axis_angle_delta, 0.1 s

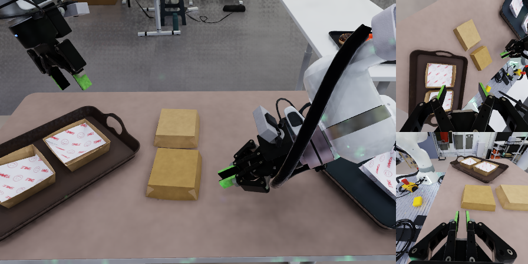R 329 -57 68, -1 85 -53, 100 1 1, 22. L 477 276 216, -6 -35 -93, -54 -77 33, 88. Camera -82 17 564, 75 -2 -66, -3 -100 0

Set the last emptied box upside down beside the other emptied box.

right position: -0.3 -2.2 5.4; rotation: -0.98 0.06 -0.19 0.2; gripper: 6.4
left position: 0.0 0.0 0.0; rotation: 0.09 -0.12 0.99 0.1; gripper: 8.7
